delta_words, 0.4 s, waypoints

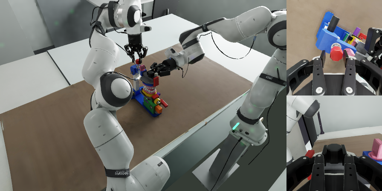R 42 595 769, -80 1 -60, -59 13 79, 29. L -35 576 864, 6 99 -11, 90 -10 -43, 43. Camera 868, 0 70 71, 100 0 0

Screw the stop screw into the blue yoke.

R tipaway 0 close 29 L right 4 up 3 away 1 tipnear 2 ccw 38 tipleft 3 open 1
